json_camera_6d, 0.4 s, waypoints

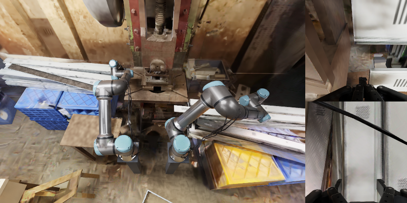R 809 113 1308, 3 57 82, 13 -82 56, 73. L -352 -367 1707, 9 0 100, -99 -11 9, 1. Camera 1208, -1 -57 -82
{"right": {"position": [0.809, 0.113, 1.308], "rotation": [-0.990, -0.091, 0.103, 0.133, -0.820, 0.557], "gripper": 0.073}, "left": {"position": [-0.352, -0.367, 1.707], "rotation": [-0.108, 0.994, 0.015, -0.990, -0.109, 0.089], "gripper": 0.001}}

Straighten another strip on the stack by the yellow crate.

{"right": {"position": [0.808, 0.119, 1.315], "rotation": [-0.991, -0.089, 0.098, 0.128, -0.821, 0.556], "gripper": 0.067}, "left": {"position": [-0.427, -0.374, 1.714], "rotation": [-0.097, 0.995, 0.012, -0.992, -0.097, 0.086], "gripper": 0.000}}
